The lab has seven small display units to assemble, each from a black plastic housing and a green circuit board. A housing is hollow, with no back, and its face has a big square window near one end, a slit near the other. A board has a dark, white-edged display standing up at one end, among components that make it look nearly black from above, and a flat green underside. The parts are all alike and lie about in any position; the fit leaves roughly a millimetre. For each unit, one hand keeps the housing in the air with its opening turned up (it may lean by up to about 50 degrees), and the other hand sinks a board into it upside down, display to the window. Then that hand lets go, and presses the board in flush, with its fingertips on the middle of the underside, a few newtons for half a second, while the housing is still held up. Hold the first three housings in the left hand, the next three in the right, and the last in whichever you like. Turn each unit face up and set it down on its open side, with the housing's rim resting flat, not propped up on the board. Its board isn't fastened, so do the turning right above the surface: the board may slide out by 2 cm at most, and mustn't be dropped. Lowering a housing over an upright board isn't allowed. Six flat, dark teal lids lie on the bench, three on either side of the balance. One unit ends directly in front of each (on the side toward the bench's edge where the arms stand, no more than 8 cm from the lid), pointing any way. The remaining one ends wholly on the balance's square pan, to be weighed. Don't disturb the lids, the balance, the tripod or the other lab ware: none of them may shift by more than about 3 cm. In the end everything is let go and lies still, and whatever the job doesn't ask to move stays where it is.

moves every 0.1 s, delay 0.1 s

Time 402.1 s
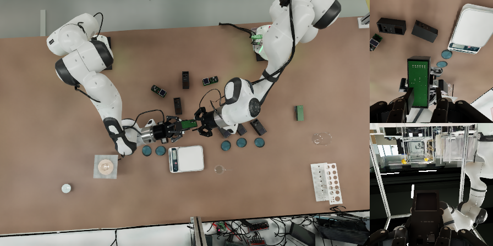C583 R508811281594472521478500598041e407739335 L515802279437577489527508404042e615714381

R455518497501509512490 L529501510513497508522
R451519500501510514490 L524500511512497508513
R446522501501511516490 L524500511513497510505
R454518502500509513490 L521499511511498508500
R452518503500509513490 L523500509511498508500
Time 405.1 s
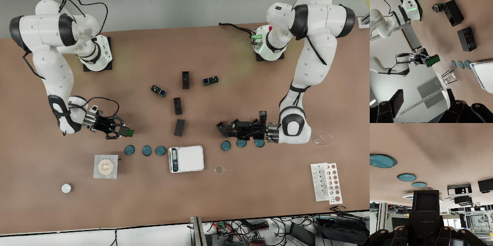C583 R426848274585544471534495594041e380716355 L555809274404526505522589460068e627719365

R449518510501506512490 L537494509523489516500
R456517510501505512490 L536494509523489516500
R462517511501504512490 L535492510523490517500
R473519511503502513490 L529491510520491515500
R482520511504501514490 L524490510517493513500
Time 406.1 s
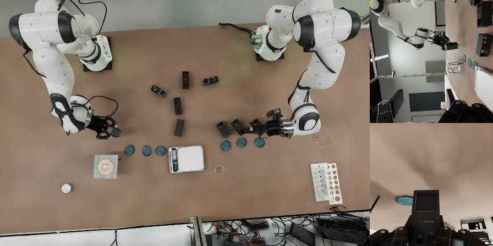C583 R411860274566569470541500591041e381715357 L573811274401503490504600498068e632721360

R496522503509500519490 L502488509503500504500
R495523503509500519490 L502490508502500503500
R494523502509500519490e515507490 L502492506
R494523501508500519490e516507489 L500493504
R493522501508501519490 L499494503
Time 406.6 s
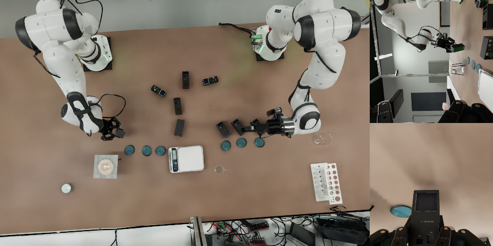C583 R414863274551583478541499591041e386716357 L573809276400500490500600500068e633721361

R492521500508501520490 L499496502
R491519499509501520490 L499498501
R493518499509501521490
R494516499508501521490 L499503499
R493516498508501521490 L499504499
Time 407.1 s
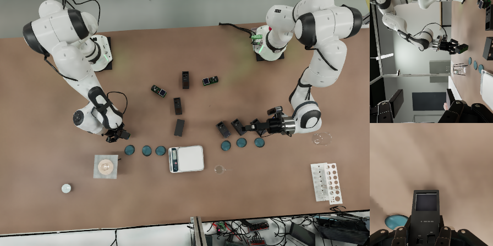C583 R416867273534593486541498591041e390717356 L573807276400499490499600500068e633720362

R491515498508501521490 L499504498
R490515497508501521490 L500504498
R490515498509500521490 L500504498
R490515498509500521490 L500503498
R490515497509500521490 L500503498
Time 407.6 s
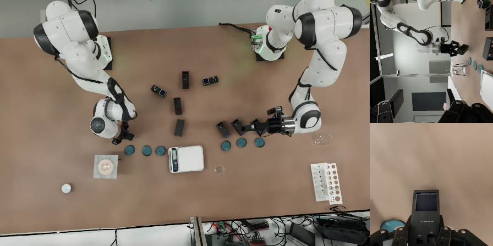C583 R419869273510599496541500591041e399720356 L573807276400499490499600500068e633720362

R489514496509500521490 L500502499
R489514495510500522490 L500502499
R488514494510500522490
R487514493510500523490
R486514493509500523490
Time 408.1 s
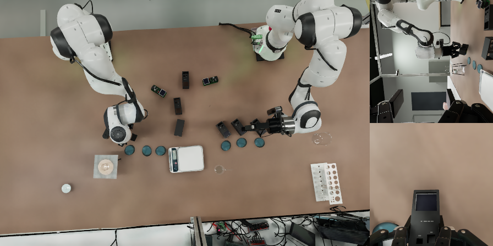C583 R422871273488599507542499591041e411726355 L573808276400500490500600500068e633720362

R486513493509499523490
R485512493508499522490
R485512493508499521490
R484512494507499519490
R483511494507499517490
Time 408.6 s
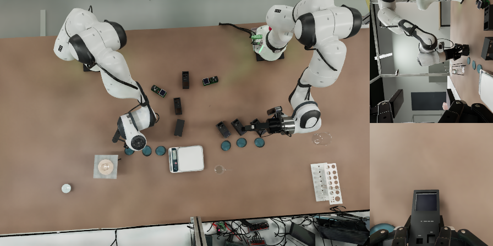C583 R424873272469594515542499591041e421735353 L573808276400500490500600500068e633720362

R483511494506499515490
R483511494506499515490
R483510495506499513490
R483510496506499512490
R482509496504499510490
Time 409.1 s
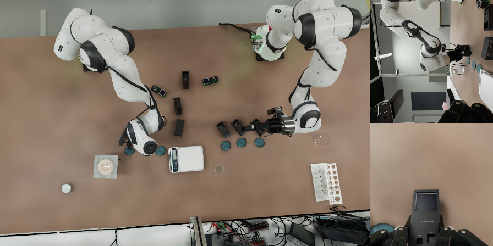C583 R424875271455587521542500591041e428744351 L573808276400500490500600500068e633720362

R482509496504499508490
R482508496503499506490
R482507497503499505490
R482506497502500504490
R482506497502500504490
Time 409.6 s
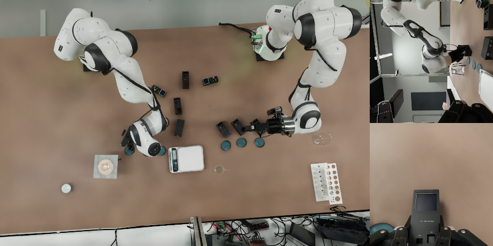C583 R424876271451584522542500591041e430748350 L573808276400500490500600500068e633721362

R483505498502500503490
R485505499502500503490
R490503500
R493503500
R495503501
